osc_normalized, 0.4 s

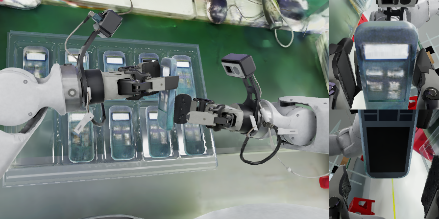R 304 -38 201, 10 99 4, 51 -1 -86, 75. L 356 -5 229, 11 -99 4, -49 -2 87, 55. Camera 146 190 704, 29 -35 -89, -11 -94 33

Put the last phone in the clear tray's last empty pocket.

[0.058, -0.238, -0.023, -0.335, -0.123, -0.029, -0.26, -0.010, 0.242, -0.114, 0.400, 0.117, 0.107, 0.77]
